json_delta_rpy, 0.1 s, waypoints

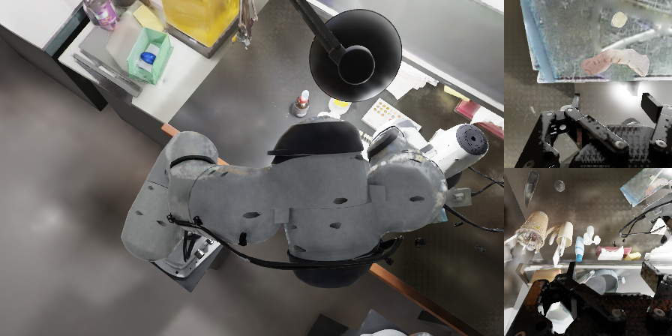R 349 -358 578, 48 -1 -88, 0 100 -1, 88. L 420 -109 198, 0 1 -100, -67 74 1, 84. Camera -41 91 1206, 24 17 -96, 57 -82 0

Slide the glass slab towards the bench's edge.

{"left": {"position": {"x": 0.7, "y": -1.2, "z": -5.7}, "rotation": {"roll": -0.3, "pitch": 0.1, "yaw": -0.1}, "grip": 0.95}}
